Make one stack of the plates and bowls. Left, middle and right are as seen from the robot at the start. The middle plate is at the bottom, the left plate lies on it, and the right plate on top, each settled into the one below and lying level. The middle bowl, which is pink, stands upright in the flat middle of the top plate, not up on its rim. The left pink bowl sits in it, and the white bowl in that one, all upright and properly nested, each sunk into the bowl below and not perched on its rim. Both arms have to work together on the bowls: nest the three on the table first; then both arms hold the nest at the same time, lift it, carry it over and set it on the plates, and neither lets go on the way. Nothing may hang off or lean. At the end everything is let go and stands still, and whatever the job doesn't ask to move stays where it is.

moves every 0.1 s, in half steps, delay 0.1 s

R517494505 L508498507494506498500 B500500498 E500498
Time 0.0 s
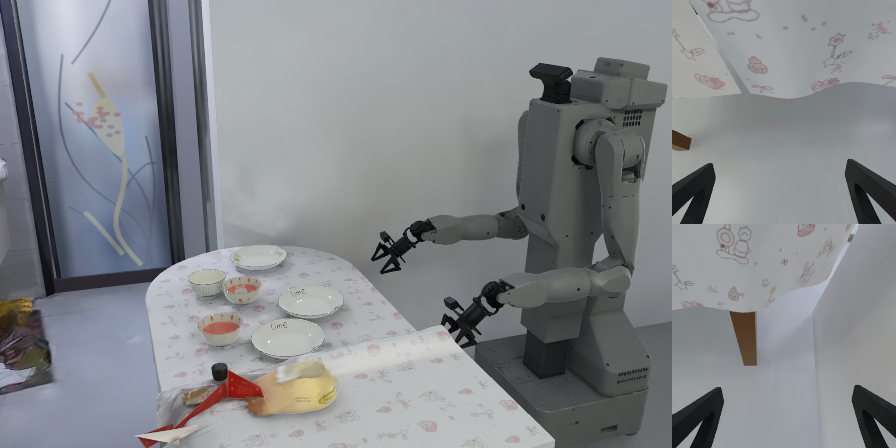C521 R540750797422560483469485594089e687723835 L585755661428562470471511595089e726723715 E500533

R535492515 L513490519490514499500
R577484529 L537484535477528493500
R615488541 L557480539466536489500
R635486549 L571478546456544488500
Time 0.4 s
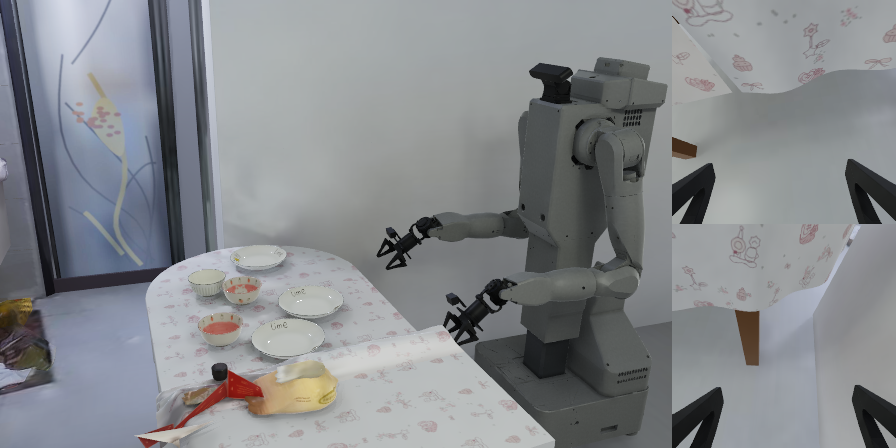C521 R548745798421559482468485594089e695722838 L589754666426562473482522596089e733722710 E500533

R642482549e639472546 L578480550454548485500
R629480543e628468541 L582476560452554485500e601444379
R617480541e616464537 L586472565449558484500e596430369
R588488532e588470528 L593470571445562482500e589416358
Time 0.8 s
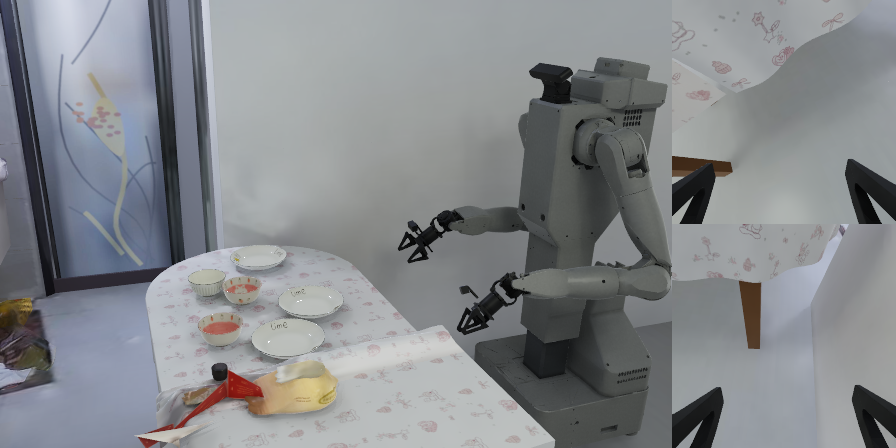C521 R570741806421559483468485594089e716719844 L600751674425562476509546588089e750716693 E500533

R560494521 L601470578441566481500e581404350
R527500508 L609470585437570480500e571390344
R505498504 L615468589433574479500e556380337
L618468590432576476500e542374341
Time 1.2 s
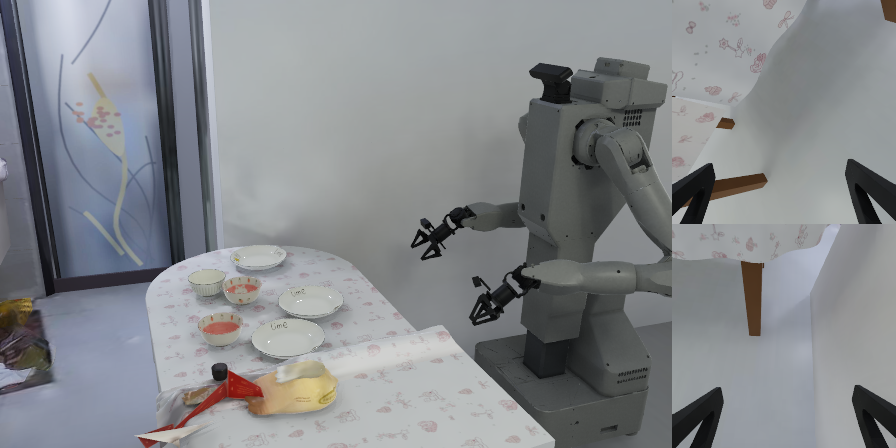C521 R581741809423561483468485594089e727715848 L609747682424561480531562572089e759707679 E500533

L622468591430578476500e528372345
L616470583436572478500e518382365
L607472572441566481500e512394384
L586476554452552485500e508418414
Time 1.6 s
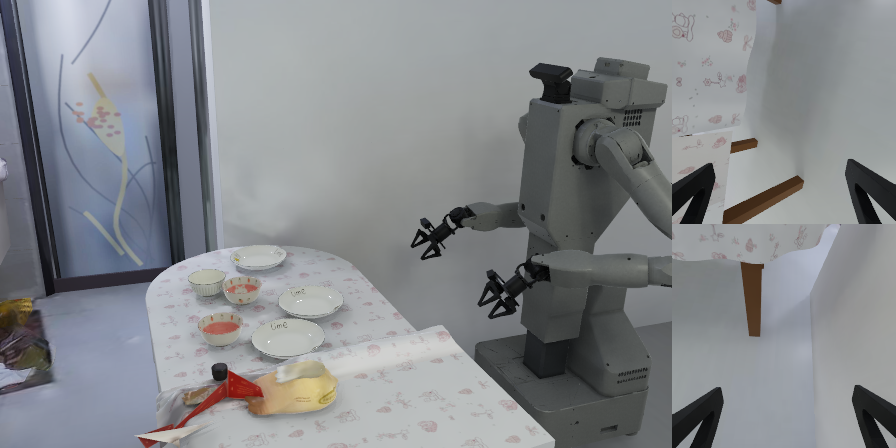C521 R580741809422561483468485594089e727715848 L623744695425564487557574536089e763694661 E500533

L564482537466536489500e507444446
L527486513487516496500
L502492501
hold
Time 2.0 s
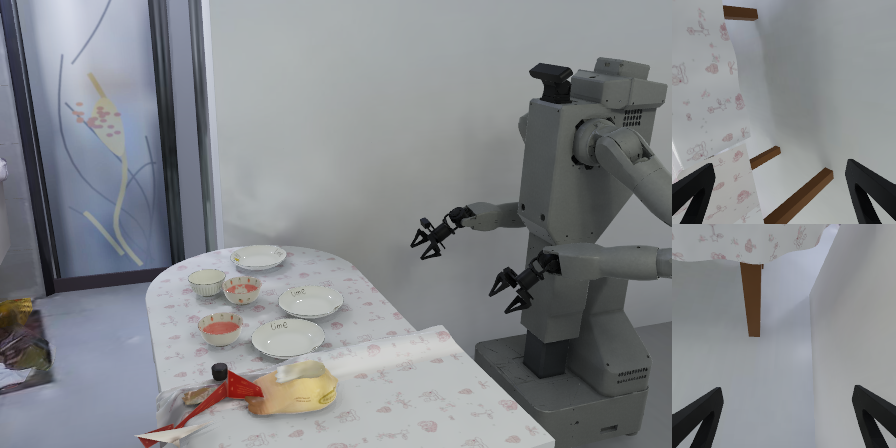C521 R580741810422561483468485594089e727715848 L634741701426567489566574509089e765684651 E500533

L501498504
L499498504
hold
R500486500e500486500 L499486502e498486499
R500472500e500472500 L499472502e498472499
R500460500e500460500 L499460502e498460499
R500456500e500456500 L499454502e499456502
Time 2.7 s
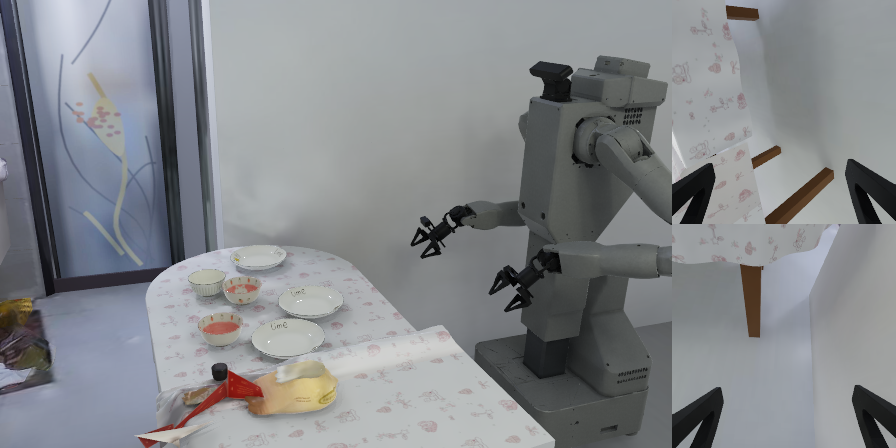C521 R580739810422561483468485594089e727713848 L633739701426567490566574509089e765682651 E500533

R500454500e500454500 L499454502e499456502
R500454500e500454500 L500454500e500456500
R500454500e500454500 L500454500e498454499
R500456500e500454500 L499454502e498454499
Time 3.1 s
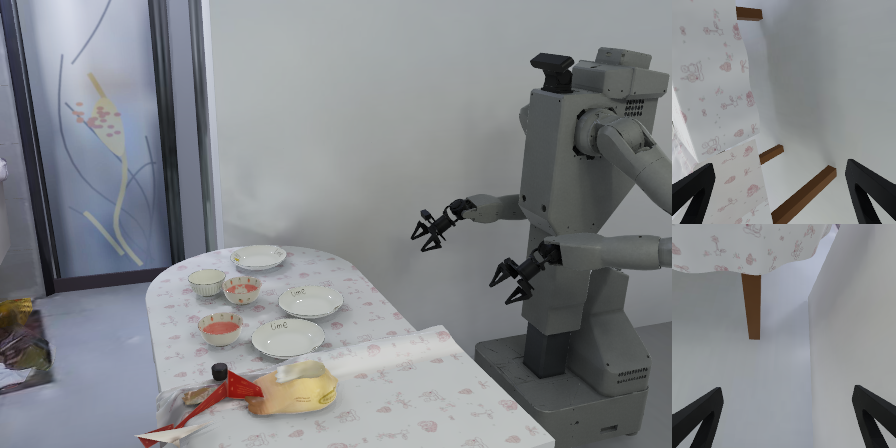C521 R580732810422561483468485594089e727706848 L633732701426567490566574509089e765675651 E500533

R500456500e500454500 L499454502e499456502
R500456500e500454500 L500454500e500456500
R500456500e500454500 L500454500e500454500
R500456500e500454500 L501454503e498454499
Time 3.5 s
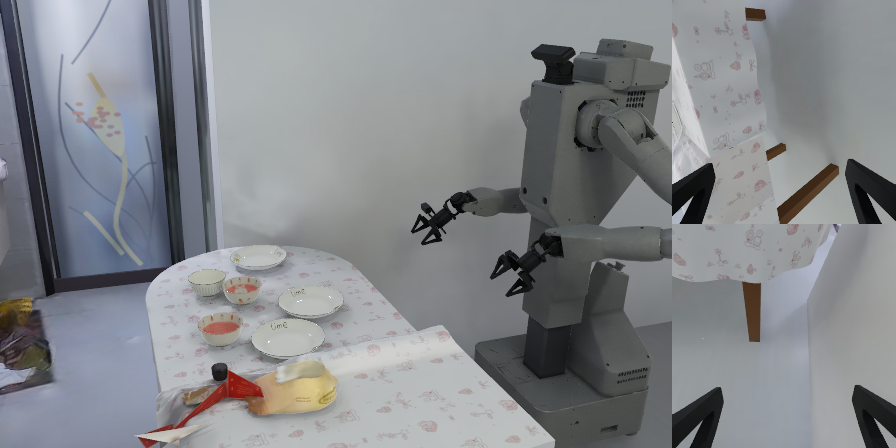C521 R580725810422561483468485594089e727699848 L633725701426567490566574509089e765668651 E500533

R500456500e500454500 L499454502e498456499
R500454500e500454500 L500454500e500456500
R500454500e500454500 L500454500e499456502
R500454500e500454500 L500454500e500456500
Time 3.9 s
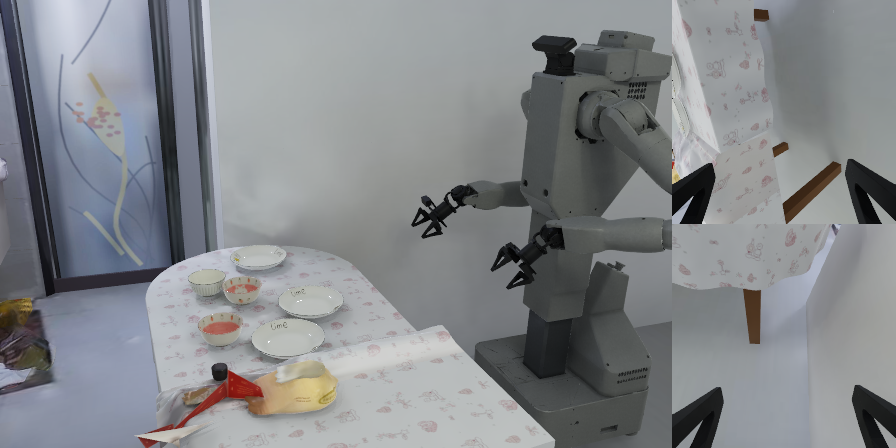C521 R580718810422561483468485594089e727692848 L633718701426567490566574509089e765661651 E500533

R500456500e500454500 L500454500e498456499
R500456500e500454500 L500454500e498456499
R500454500e500454500 L499454502e498456499
R500454500e500454500 L499454502e497456501
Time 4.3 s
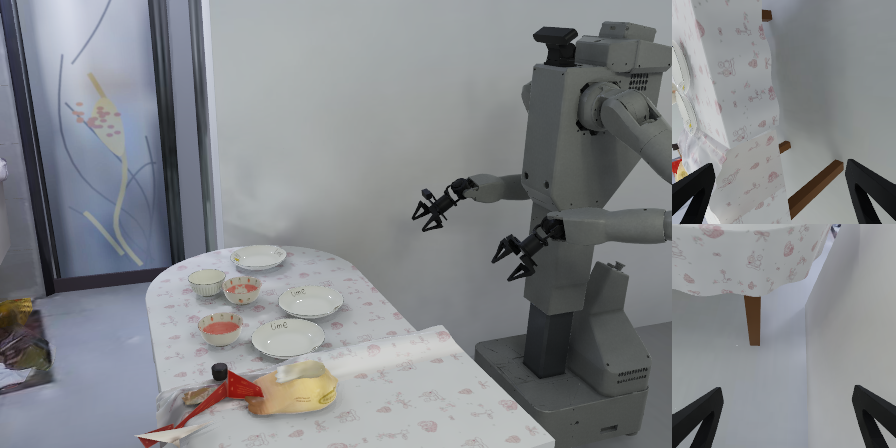C521 R580711810422561483468485594089e727685848 L633711701426567490566575509089e765654651 E500533

R500456500e500454500 L498454499e497456501
R500454500e500454500 L500454500e500454500
R500456500e500456500 L502456501e500456500
R500470500e500470500 L500470500e500470500
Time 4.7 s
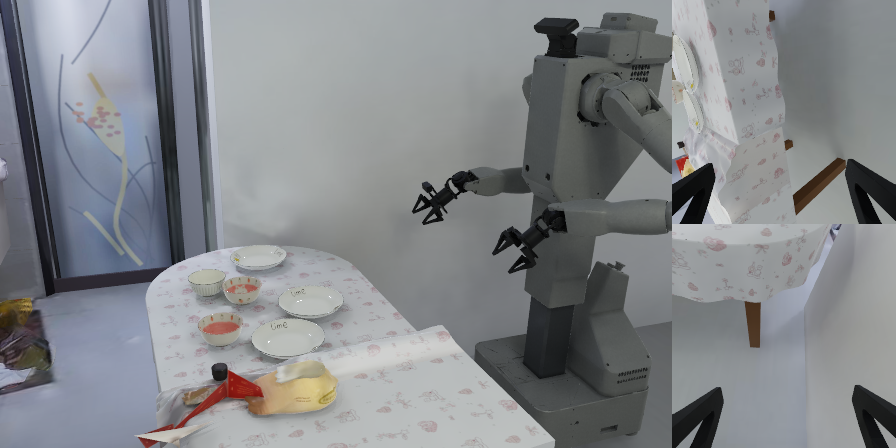C521 R580704810422561483468485594089e727678848 L633704701426567490566575509089e765647651 E500533

R500484500e500484500 L499484502e497486501
R500494500e500492500 L499494502e497494501
Re500496500 L500496500e498496499
Re500496500 Le500496500
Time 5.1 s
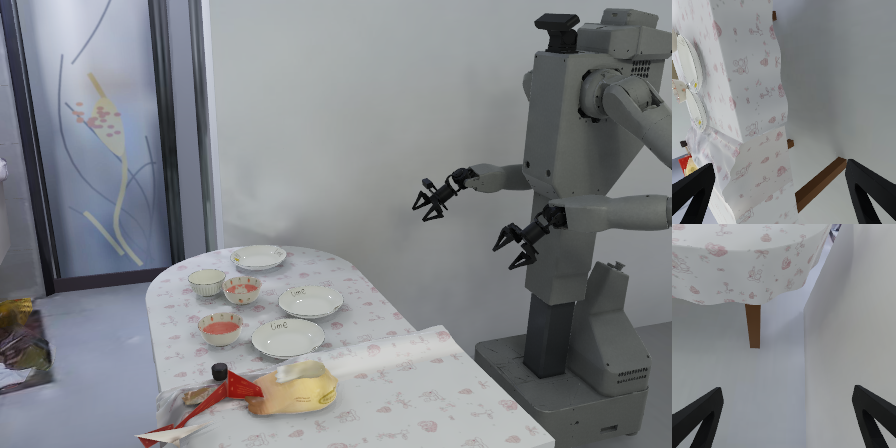C521 R580701810422561483468485594089e727675848 L633702701426567490566575509089e764644651 E500533

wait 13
B504503499
B509505498
B513507498
B516509497
B517510497
B517510497
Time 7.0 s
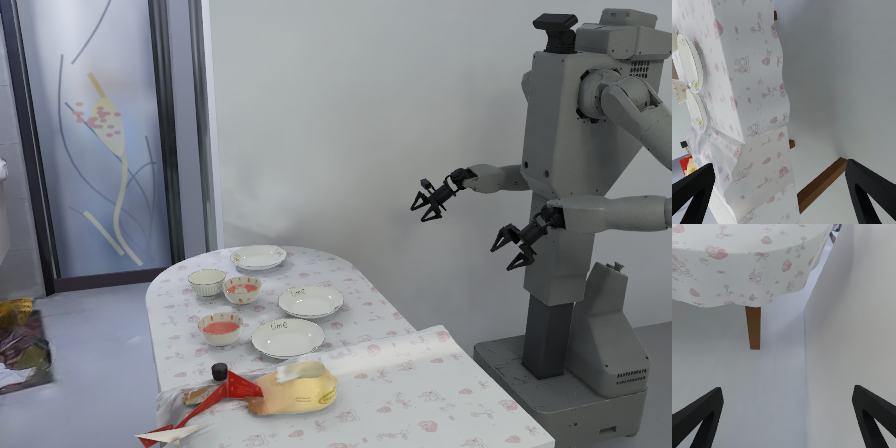C521 R579701808422561484469485594089e725675846 L631702699426567490566575509089e762644649 E500533

B517511497
B517511497
B517511497
B518510497
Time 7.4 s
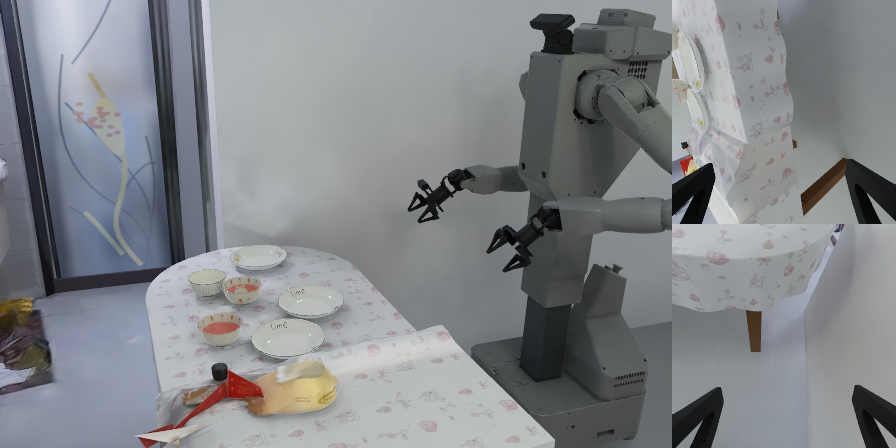C521 R575701805422561484469485594089e722675842 L627702696426567490566575508089e758644645 E500533

B518510497
B518510497
B517510497
B517510498
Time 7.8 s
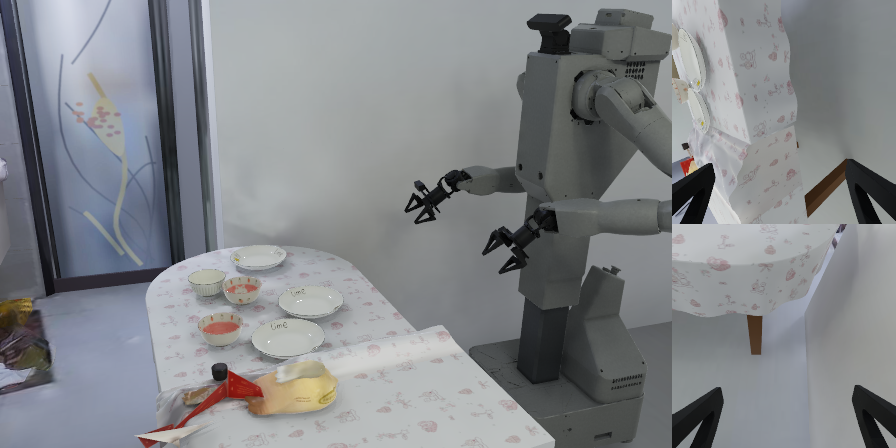C521 R571701802422561485470485594089e719675838 L623702692426567491566575508089e753644641 E500533

B517510497
B517510497
B517511497
B517511497
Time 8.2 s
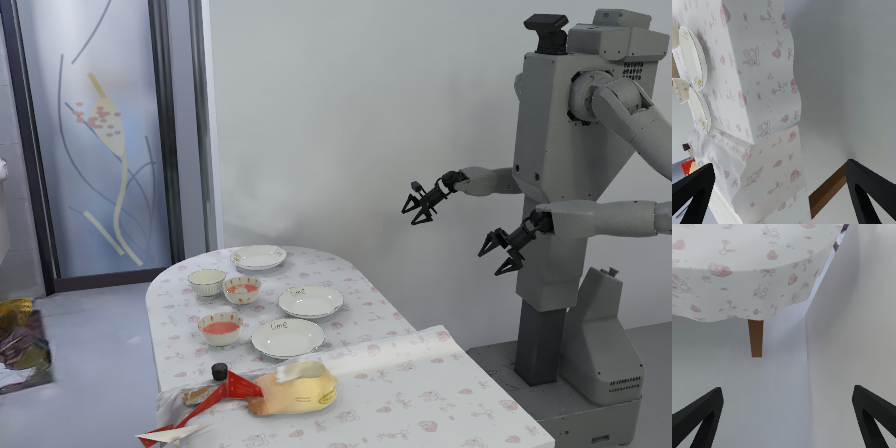C521 R568701799422561485471485594089e716675834 L619702689426567491566575508089e749644637 E500533

B518511497
B518510497
B518510497
B517510497
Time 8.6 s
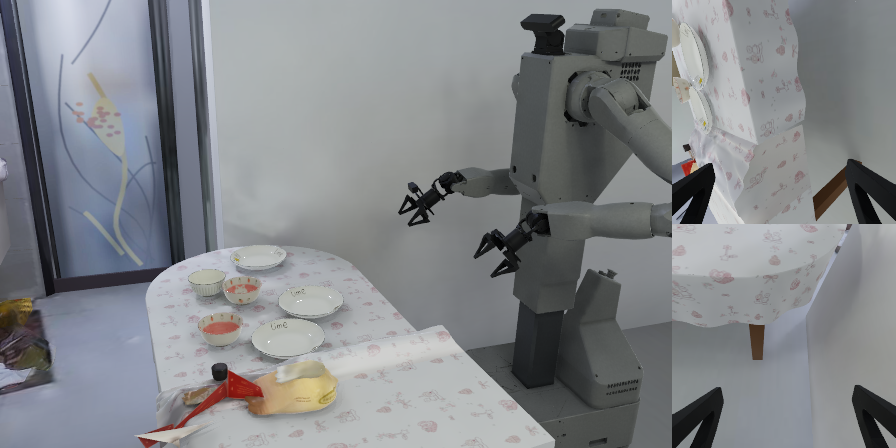C521 R565701796422561486471485595089e713675830 L615702686426567492566575507089e745644633 E500533

B517510497
B517510497
B517510497
B517510497
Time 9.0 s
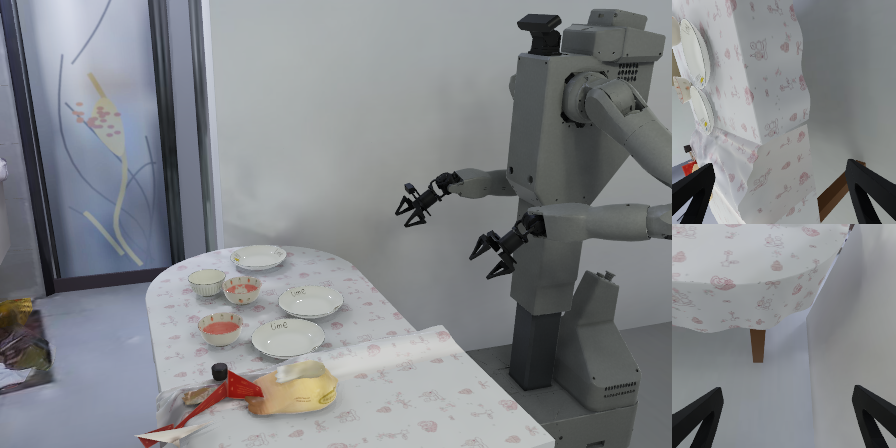C521 R561701793422561486472485595089e709675827 L611702683426567492566575507089e740644629 E500533

B517511497
B517511497
B518511497
B518510497
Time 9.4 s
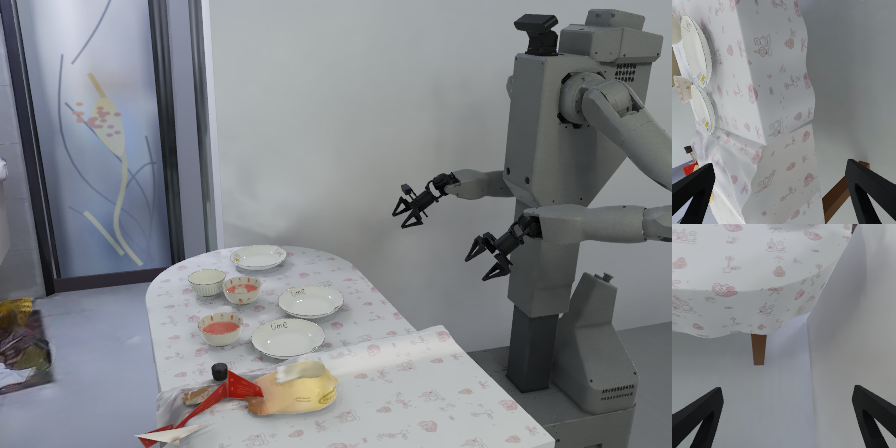C521 R558701791422561487472485595089e706675823 L607702680426567493566575506089e736644625 E500533

B518510497
B517510497
B517510497
B517510497
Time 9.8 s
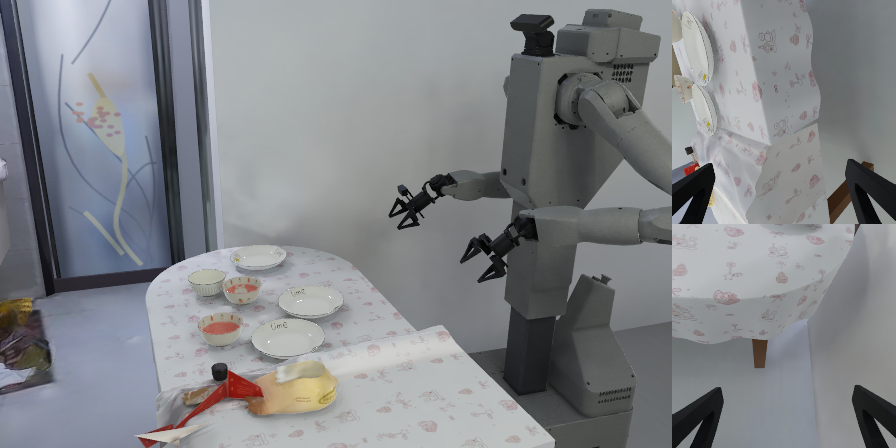C521 R555701788421561487473485595089e703675819 L602702677426567493566575506089e731644621 E500533

B517510497
B517511497
B517511497
B517511497
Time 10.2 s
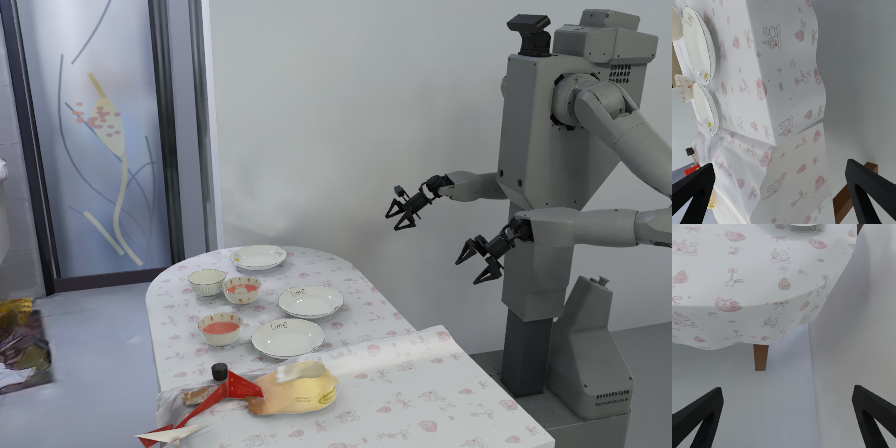C521 R551701785421561488473485595089e700675816 L598702674426567493566575506089e727644617 E500533

B518510497
B518510497
B518510497
B517510498
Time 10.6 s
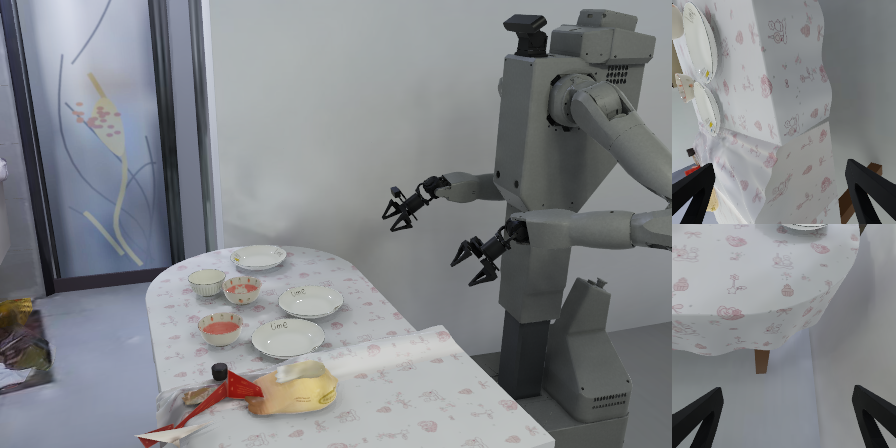C521 R548701782421561488474485595089e696675812 L594702671426567494566575505089e723644613 E500533

B517511498
B517511497
B517510497
B517510497
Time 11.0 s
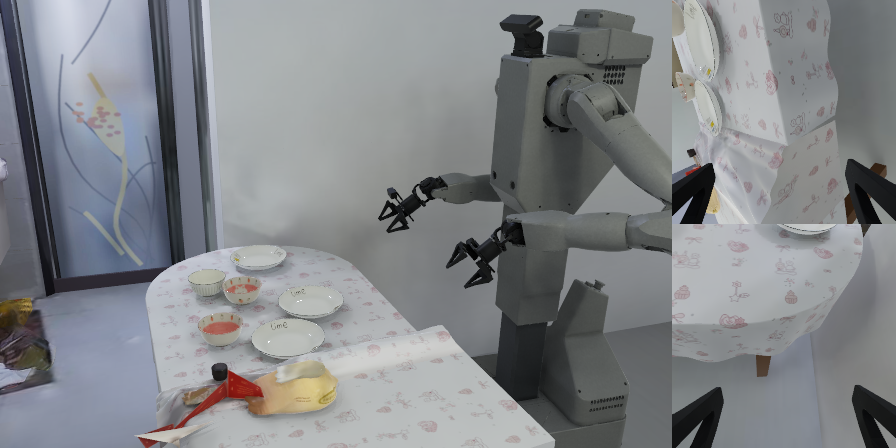C521 R544701779421561488475485596089e693675808 L590702667426567494567575505089e718644609 E500533

B517510497
B517510497
B517511497
B517511497
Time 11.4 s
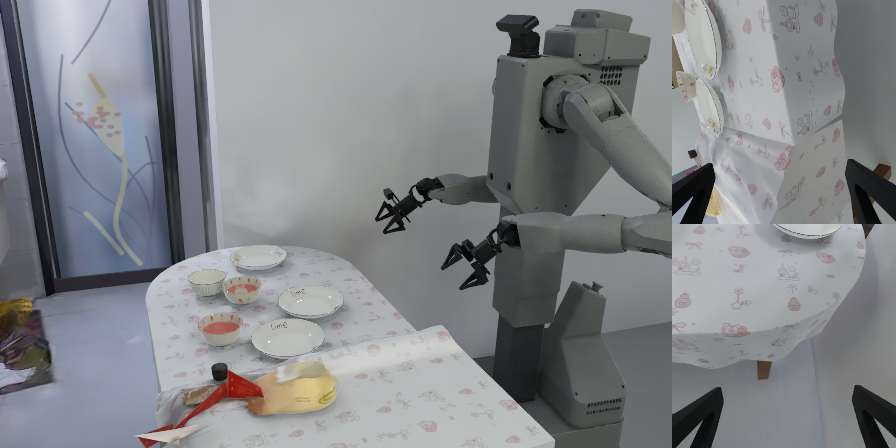C521 R541701777421561489475485596089e690675805 L586702664426567495567575504089e714644606 E500533

B518511497
B518510497
B518510497
B517510497
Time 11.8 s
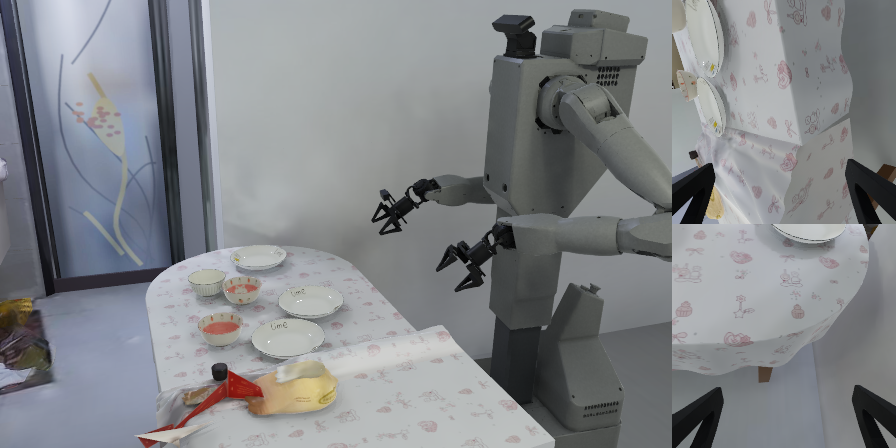C521 R537701774421561489476485596089e686675801 L582702661426567495567575504089e709644602 E500533

B517510497
B517510497
B517510497
B517511497
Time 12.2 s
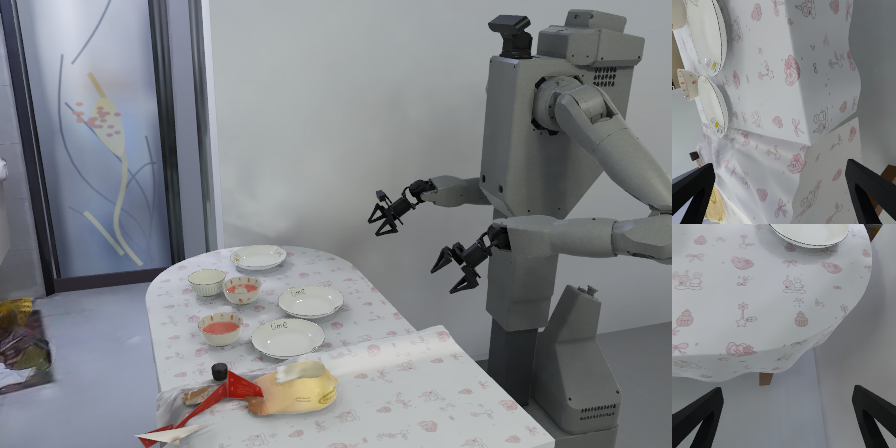C521 R534701771421561490476485596089e683675797 L578702658426567496567575504089e705644598 E500533

B517511497
B517511497
B517510497
B517510497
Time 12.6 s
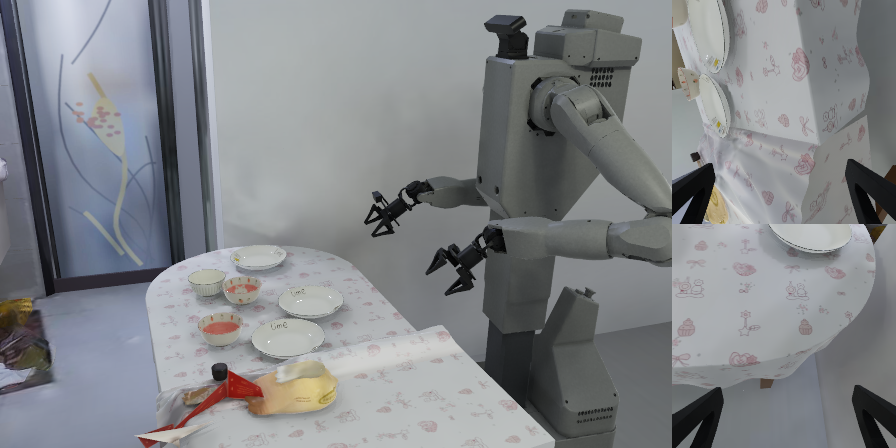C521 R531701769421561490477485596089e680675794 L574702656426567496567575503089e701644595 E500533

B518510497
B518510497
B518510497
B517511497
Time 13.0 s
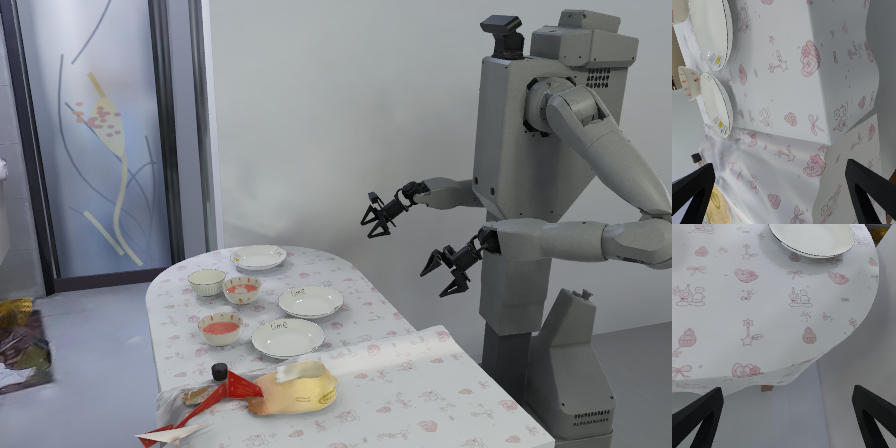C521 R527701766421561491477485596089e676675790 L569702653426567497567575503089e695644591 E500533

B517511497
B517511497
B517510497
B517510497
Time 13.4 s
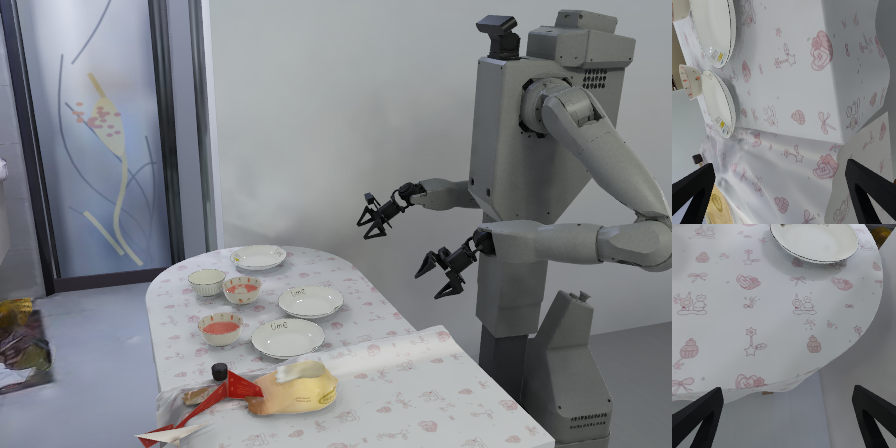C521 R524701763421561491478485596089e673675787 L565702650426567497567575502089e691644587 E500533

B517510497
B517510497
B517510497
B517511497
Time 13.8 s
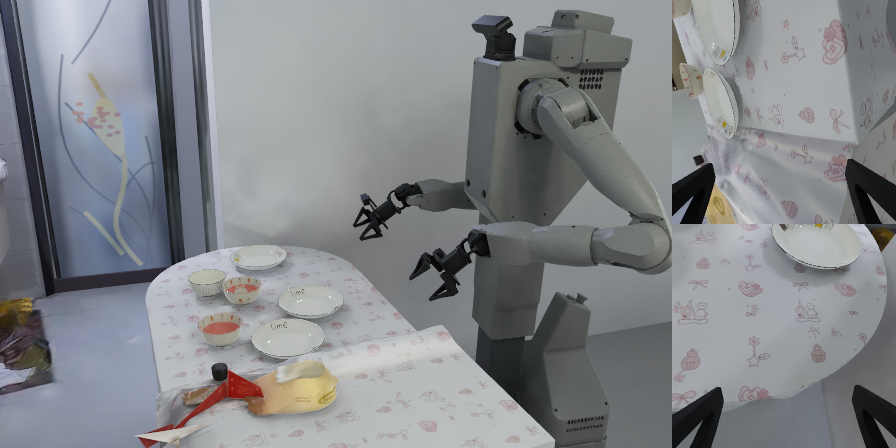C521 R520701761421561492479485597089e669675783 L561702647426567498567575502089e686644583 E500533

B517511497
B517511497
B518510497
B518510497
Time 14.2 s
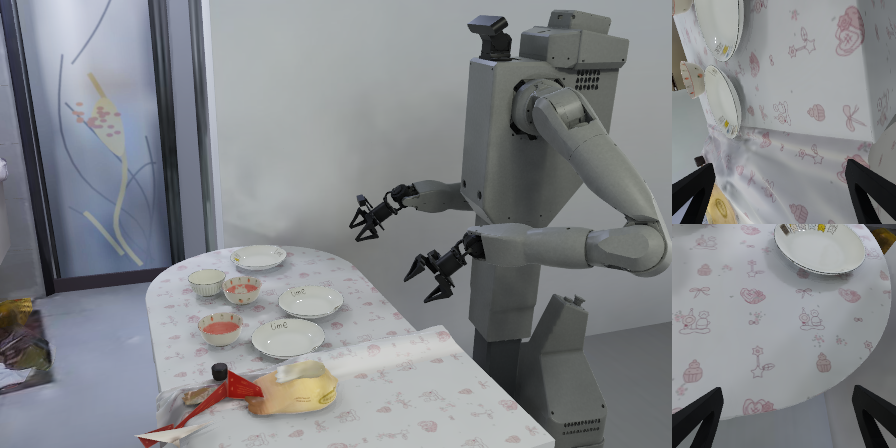C521 R516701758421561492479485597089e666675780 L556702644426567498567575502089e681644580 E500533

B518510497
B517510497
B517511498
B517511497
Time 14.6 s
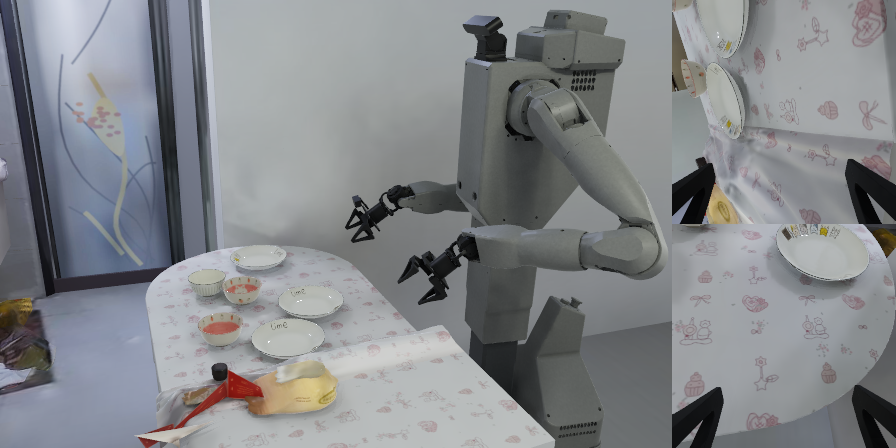C521 R512701756421561493480485597089e662675776 L552702641426567498567575501089e677644576 E500533

B517511497
B517510497
B517510497
B517510497
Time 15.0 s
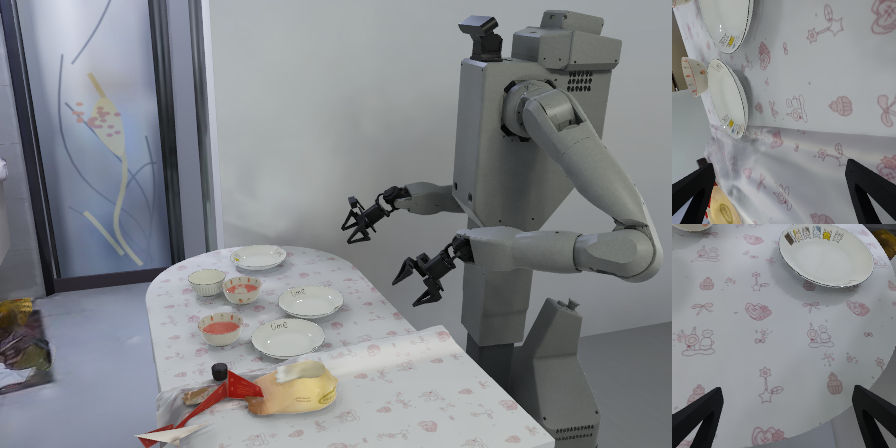C521 R509701753421561493480485597089e659675773 L548702638425567499567575501089e672644573 E500533

B517510497
B517511497
B517511497
B517511497
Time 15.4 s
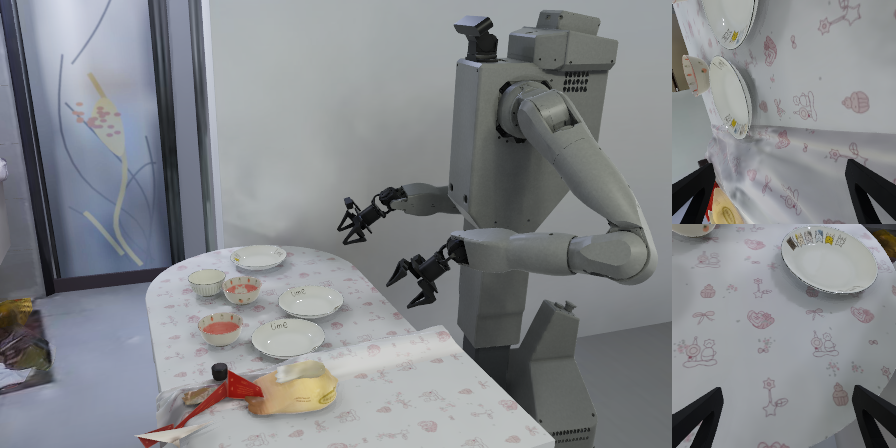C521 R505701750421561494481485597089e655675769 L543702636425567499567575500089e667644569 E500533

B518510497
B518510497
B518510497
B517510497
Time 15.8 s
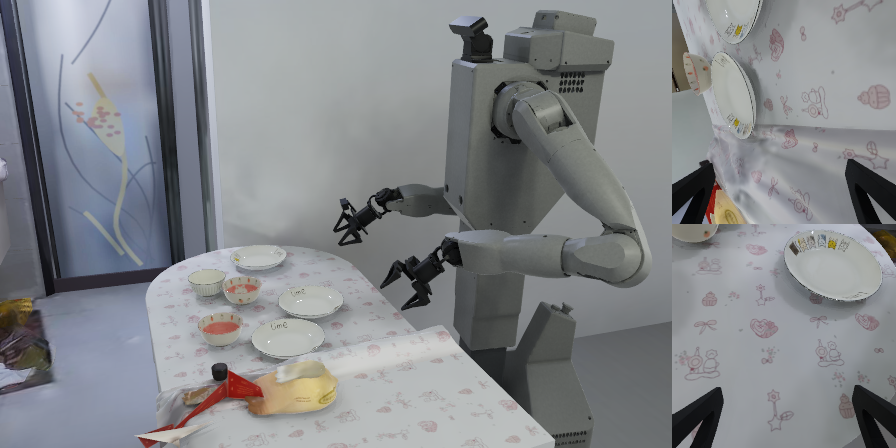C521 R501701748421561494482485597089e652675766 L539702633425567500567575500089e662644566 E500533

B517511497
B517511497
B517511497
B517510498
